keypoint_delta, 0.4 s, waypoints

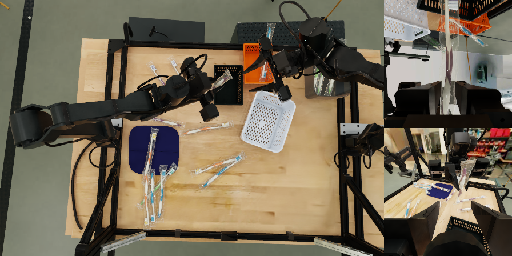R 170 635 202, -90 32 -31, -32 1 95, 53. L 83 652 199, 86 34 38, -41 1 91, 18. Camera 873, 0 100 10, 100 0 0

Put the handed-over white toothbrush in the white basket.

R451519498504493490497493497 L526501493528426474511427506
